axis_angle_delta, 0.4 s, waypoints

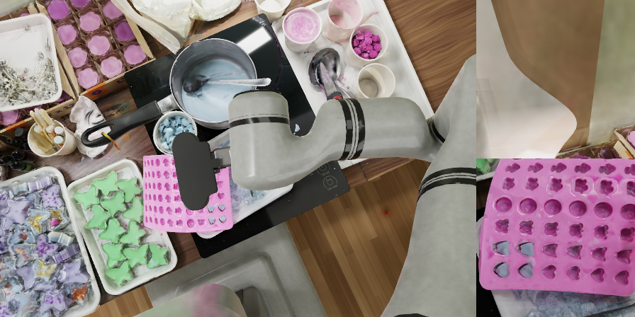R 204 -207 86, 0 0 -100, 96 -27 0, 10. L 531 322 150, 80 -23 -56, -28 -96 -1, 66. Camera 164 -171 771, 8 -2 -100, -42 -91 -1

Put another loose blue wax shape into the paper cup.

right position: 5.1 5.2 7.8; rotation: 0.17 -0.54 0.82 0.5; gripper: 0.4
